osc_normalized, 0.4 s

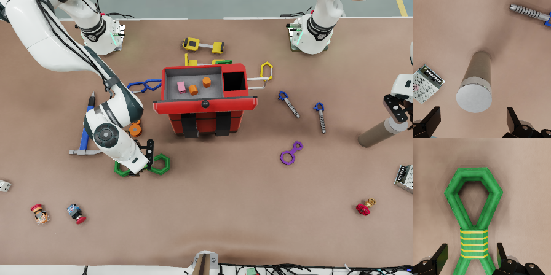R 627 -264 52, -1 1 -100, 100 6 -1, 70. L 505 690 255, -5 30 -95, -96 -29 -4, 89. Camera 863 31 1039, -33 -2 -94, -1 100 -2

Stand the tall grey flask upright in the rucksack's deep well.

[0.001, -0.002, 0.000, 0.000, 0.000, 0.000, -0.55, -0.009, -0.002, 0.005, -0.007, -0.007, -0.001, -1.00]
